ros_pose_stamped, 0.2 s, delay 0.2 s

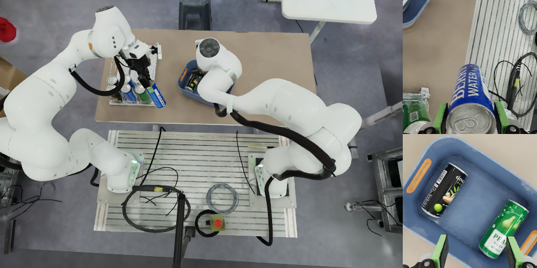R 398 -34 185, 29 0 -96, 19 -98 5, 65. L 299 216 232, -38 -31 -87, -87 -22 45, 53. Camera -194 -26 1155, 29 1 -96, 3 -100 0
right_pose: {position: {x: 0.3977, y: -0.0343, z: 0.1853}, orientation: {x: 0.985, y: 0.097, z: 0.145, w: 0.012}}
right_gripper: {position: 0.0651}
left_pose: {position: {x: 0.2991, y: 0.2157, z: 0.2317}, orientation: {x: 0.778, y: -0.576, z: -0.061, w: 0.245}}
left_gripper: {position: 0.0531}

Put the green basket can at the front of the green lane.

right_pose: {position: {x: 0.3983, y: -0.0466, z: 0.1647}, orientation: {x: 0.994, y: 0.019, z: 0.094, w: 0.055}}
right_gripper: {position: 0.0656}
left_pose: {position: {x: 0.2638, y: 0.2554, z: 0.2286}, orientation: {x: 0.768, y: -0.616, z: -0.036, w: 0.172}}
left_gripper: {position: 0.0126}
